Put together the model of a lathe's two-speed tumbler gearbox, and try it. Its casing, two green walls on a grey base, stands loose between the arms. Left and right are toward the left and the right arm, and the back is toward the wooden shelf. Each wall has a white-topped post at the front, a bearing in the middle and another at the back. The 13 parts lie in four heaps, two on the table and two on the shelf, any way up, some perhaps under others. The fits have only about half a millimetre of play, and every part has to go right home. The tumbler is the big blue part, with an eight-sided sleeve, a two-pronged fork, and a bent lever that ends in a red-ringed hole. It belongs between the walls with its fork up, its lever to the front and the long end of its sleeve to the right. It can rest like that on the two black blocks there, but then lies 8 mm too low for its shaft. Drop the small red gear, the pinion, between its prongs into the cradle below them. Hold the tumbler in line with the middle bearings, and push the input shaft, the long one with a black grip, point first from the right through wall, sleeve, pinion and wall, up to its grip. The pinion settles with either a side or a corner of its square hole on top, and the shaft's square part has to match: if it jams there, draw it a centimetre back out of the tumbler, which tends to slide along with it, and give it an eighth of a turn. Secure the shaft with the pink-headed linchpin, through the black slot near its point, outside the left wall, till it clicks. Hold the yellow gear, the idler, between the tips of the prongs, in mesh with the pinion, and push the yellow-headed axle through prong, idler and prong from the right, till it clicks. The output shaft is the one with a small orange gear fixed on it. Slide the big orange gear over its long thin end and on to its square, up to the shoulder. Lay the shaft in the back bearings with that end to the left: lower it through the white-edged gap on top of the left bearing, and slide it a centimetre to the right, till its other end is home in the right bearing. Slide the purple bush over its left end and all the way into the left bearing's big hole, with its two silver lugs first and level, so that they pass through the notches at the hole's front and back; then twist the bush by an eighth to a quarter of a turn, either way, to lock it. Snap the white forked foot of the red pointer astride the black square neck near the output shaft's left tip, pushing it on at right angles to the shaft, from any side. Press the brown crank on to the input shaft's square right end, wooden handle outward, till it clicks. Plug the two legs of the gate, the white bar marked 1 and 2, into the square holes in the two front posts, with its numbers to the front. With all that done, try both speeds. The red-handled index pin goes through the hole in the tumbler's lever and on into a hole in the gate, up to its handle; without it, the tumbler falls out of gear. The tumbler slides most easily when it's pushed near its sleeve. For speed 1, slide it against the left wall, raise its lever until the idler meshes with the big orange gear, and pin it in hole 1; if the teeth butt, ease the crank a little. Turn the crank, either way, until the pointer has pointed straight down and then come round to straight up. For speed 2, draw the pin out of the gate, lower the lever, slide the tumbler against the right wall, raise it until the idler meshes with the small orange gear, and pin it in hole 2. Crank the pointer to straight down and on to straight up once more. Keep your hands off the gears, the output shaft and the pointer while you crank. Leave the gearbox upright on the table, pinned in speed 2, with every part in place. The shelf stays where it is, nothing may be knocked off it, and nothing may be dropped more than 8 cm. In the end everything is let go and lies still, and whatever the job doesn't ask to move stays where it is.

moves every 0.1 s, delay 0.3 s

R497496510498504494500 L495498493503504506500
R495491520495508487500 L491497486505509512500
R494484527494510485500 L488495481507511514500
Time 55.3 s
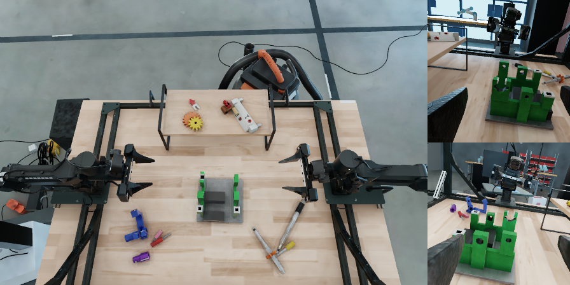C564 R552715323400502496495486599080 L449715326600509504505488401080

R493484528494510485500 L488497480507512514500
R493484530494511486500 L487499479507511515500
R493482531494511486500 L486500480507511515500
R493482533494511485500 L485502478507511515500
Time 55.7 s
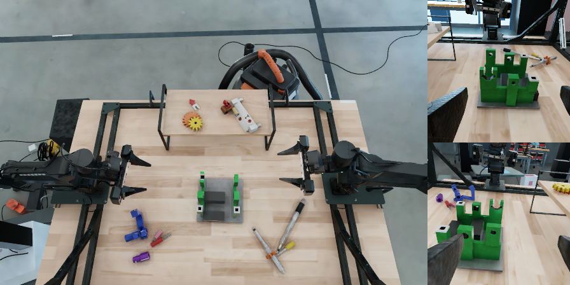C564 R550712333403522507505493600080 L445714319596526492493496400080

R492482533494510485500 L485503479506510515500
R492483533494510485500 L484504477506511515500
R492482533494510485500 L485506478507511514500
R495489520497506491500 L491504487505506508500
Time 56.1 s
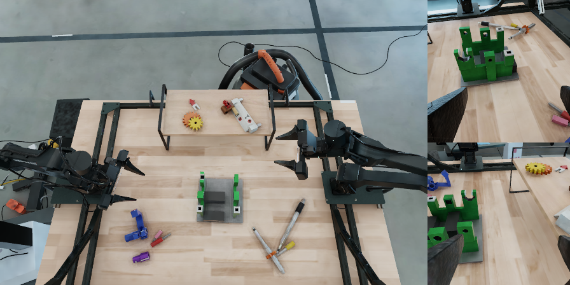C564 R548707344410540517518499598080 L439715312588544481478502402080

R496489521497506491500 L491506487504506509500
R494488527495508487500 L488509482505508512500
R493482533494511485500 L485512478506511514500
R493483531495510486500 L485514479506511514500
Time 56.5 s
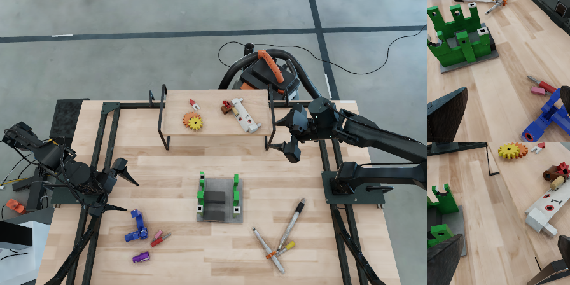C564 R545703355423559523529502596080 L434717304576560476466505406080

R496489519497506491500 L491510488504506509500
R497491516497506492500 L492510488504506508500
R496491518496507491500 L492512489504506508500
R496489519497507491500 L491513488504507509500
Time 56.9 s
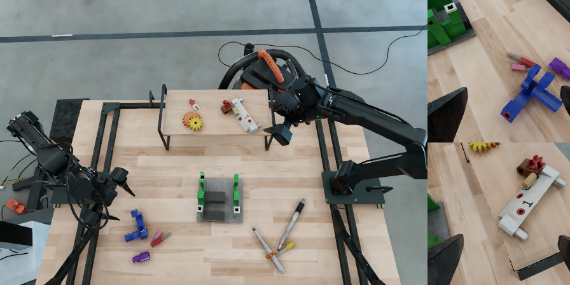C564 R543697366438574527541502591080 L428722296560575470452504413080

R498494511499504495500 L495508493502504505500
R498495508499503496500 L497507495502503504500
R498495508498503496500 L497508495502503505500
R498495508498503496500 L496509495502504505500
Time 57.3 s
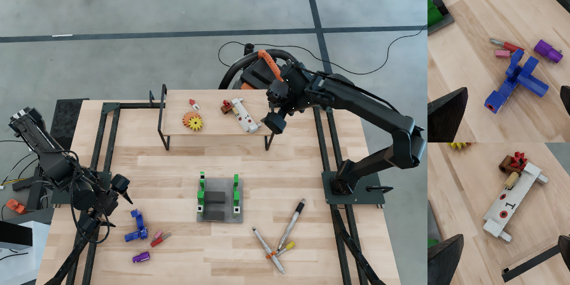C564 R542695372449582528548500588080 L425727292549582471445503416080

R498496507499503496500 L497507495502504504500
R498496505499503497500 L498505496501502502500
R499496505499502498500 L498505497501502502500
R499496505499502498500 L498504498501502502500
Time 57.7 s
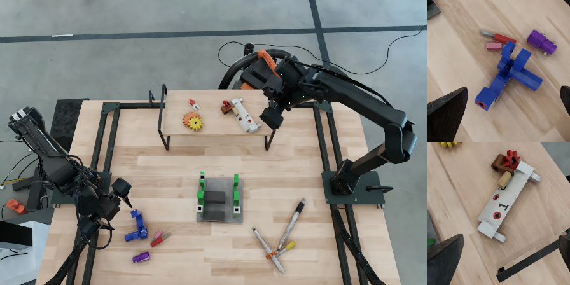C564 R541694375454585527551500586080 L424729291544585471442501418080

R499497505 L498504498501502503500
R499497504499502498500 L498504497501502502500
R499497503 L498503497
R499497502 L500502499
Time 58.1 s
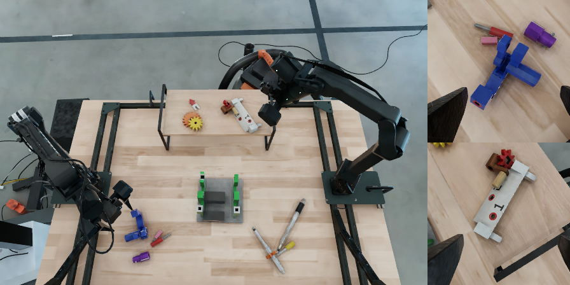C564 R541693376459587527553499585080 L423732290539588472440501420080

R499499501
hold
hold
hold
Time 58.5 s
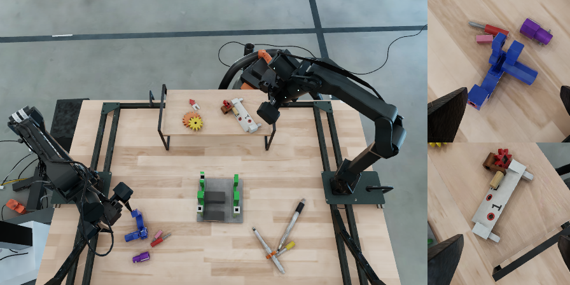C564 R541693377460588526554499584080 L423732289538588471439501421080

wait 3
R489505502504506498488 L501500498502507502460
R479511504507511496488 L502501497503515503460
R472516506508515495492 L503501496503519503469
R471517507508515495500 L503500496503520502489
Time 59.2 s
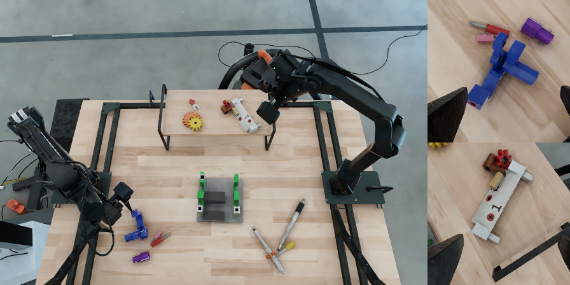C564 R540693377461588528555498583078 L423733289537588472438501422074

R469518506508514495500 L504500496503519502500
R468517506508514496500 L504501497503518502500
R480510504505509498500 L502501497502512502500
R481510504505510498500 L502500497502512502500
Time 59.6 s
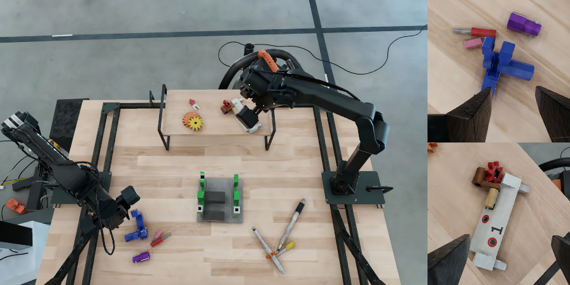C564 R529699379474586543569485571069 L424733288526591467420501440037

R476513506506512496500 L503500496502515502500
R472516505508515495500 L505501496503519502500
R474514504508514495500 L505501496503519502500
R485508503505508497500 L504501496503519503500
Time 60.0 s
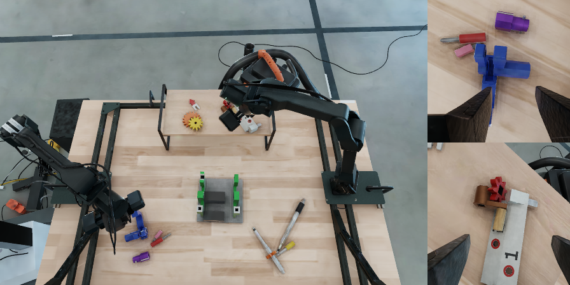C564 R519705381485583554578476558069 L425734286516593466410499456037

R495503501501503500500 L504500495503519503500
L505500495503519503500
L505501496503519502500
L505501496503518502500
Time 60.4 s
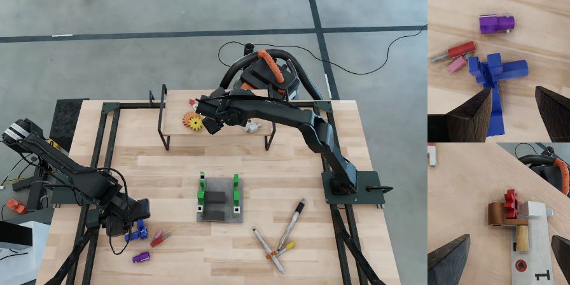C564 R511710383499578562584467543069 L426734285503594467402497481037

L504501496503519503500
L505501495503519503500
L505501496503519503500
L505501496503519502500
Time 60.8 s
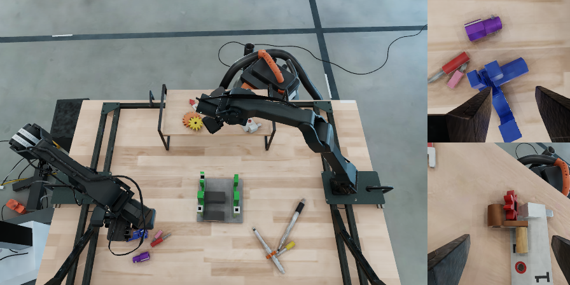C564 R511710383499579562584467543069 L428735283491595471401493507037

L504501496503518503500
L505500495503519503500
L505500496503519503500
L505501496503519502500
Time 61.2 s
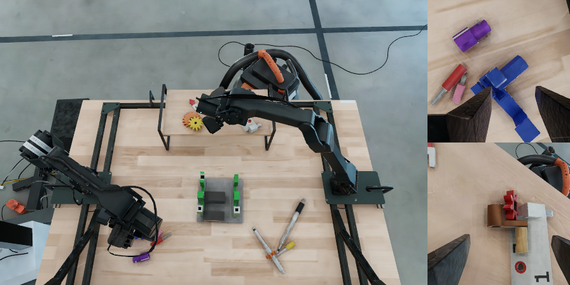C564 R511710383499579562584467544069 L430735281479596480407487536037

L504501497503518502500
L504501497503518503500
L505501497503519503500
L505501496503519503500
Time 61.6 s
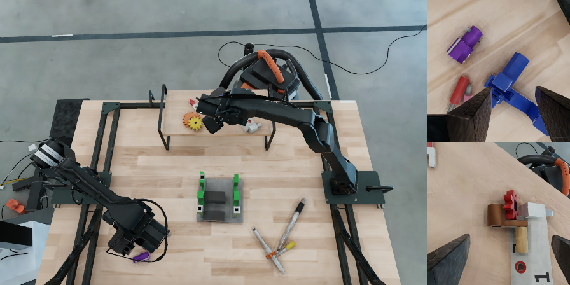C564 R511710383499579562584467544069 L431736280472595488419483555037

L505500496503518502500
L502500498502511501500
L502500498502511501500
L503500498503515502500
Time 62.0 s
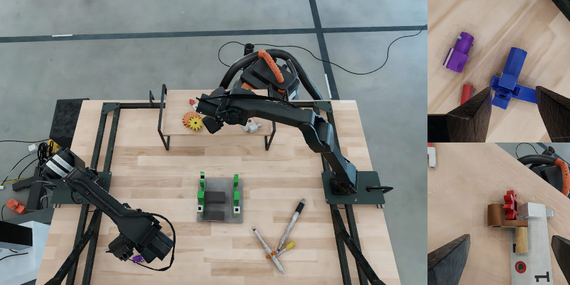C564 R511710383499579562584467544069 L433736278466594502439477575037

L503500498502512501500
L503500498502512502500
L504500498502515502500
L503500498502511501500
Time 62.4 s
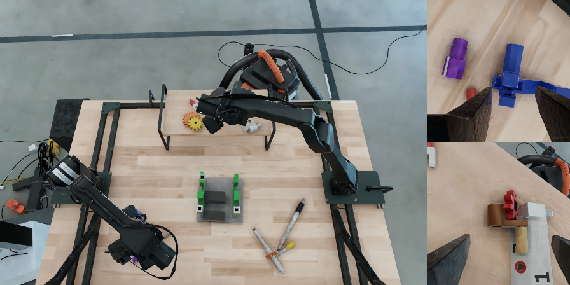C564 R511710383499579562584467544069 L434737278465593509452474583037

L501500500501504500500
hold
hold
hold
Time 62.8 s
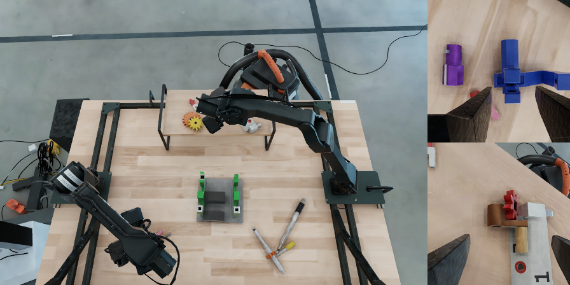C564 R511710383499579562584467544069 L435737277465592517466471589037

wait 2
R500511508501500497500 L494513502500501500500
R500524515501500495500 L488527506
R500521512500500496500 L489523505
R500514509 L494515503
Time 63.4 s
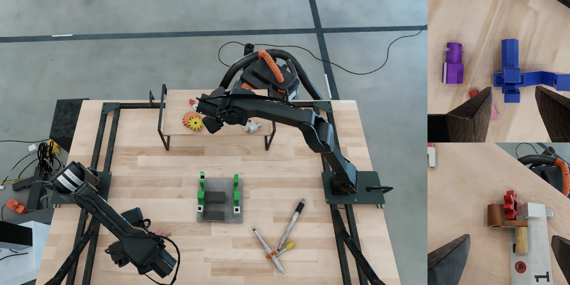C564 R511710383499578562584467544069 L434738278465592517465470589037

R499511508 L495513503
R500510508 L495512502
R500507506 L497508501
R499504502500500500467 L498504500500501500470
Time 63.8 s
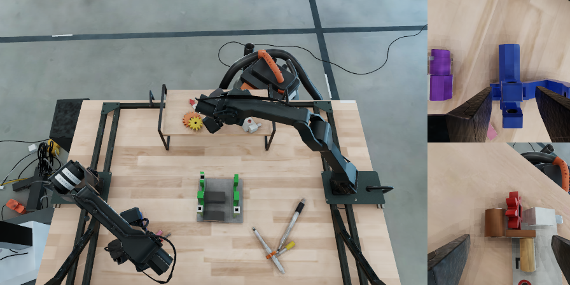C564 R512717388502578562582464543069 L431745279465592517466470589037

R500502501500500499467 L499502500500501500470
R500501500500500499478 L500501500500500500481
R500500500500500500489 L500501500500500500490
R500501500500500500489 L500501500500500500490
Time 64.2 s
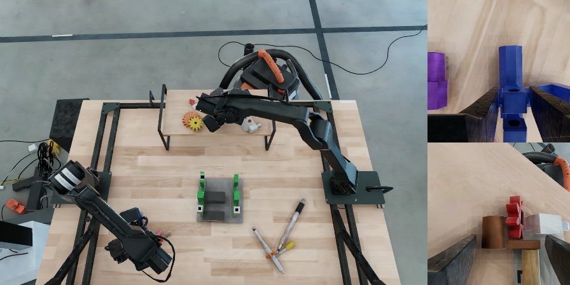C564 R512720390502578562582464543048 L430748280465592518466470589018

R500501500500500500489 L500501499500500500490
R499499495 L500492500
R498497491 L500484501
R497493487 L500479500
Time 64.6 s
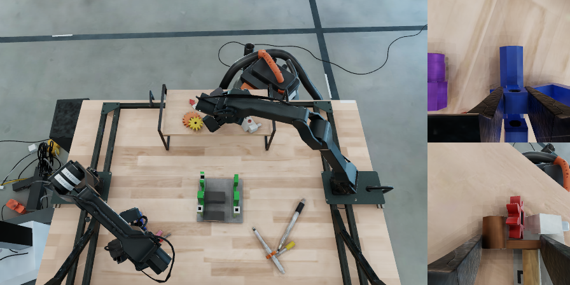C564 R512720390502578562582464543048 L430748280465592518466470589018

R498492487 L500480500
R499493491 L500485499
R501491495 L500493500
R501490497 L500498500
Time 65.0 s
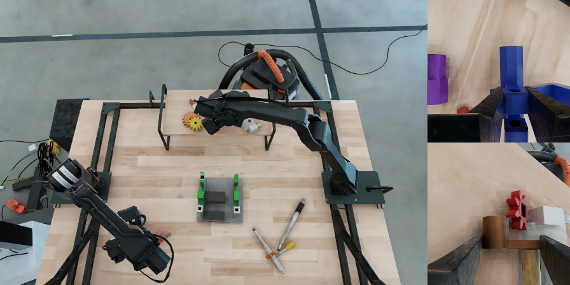C564 R511718385502579562582463544048 L430742280465592518466470589018

R501491498
R501493498
R501494498
R501494499
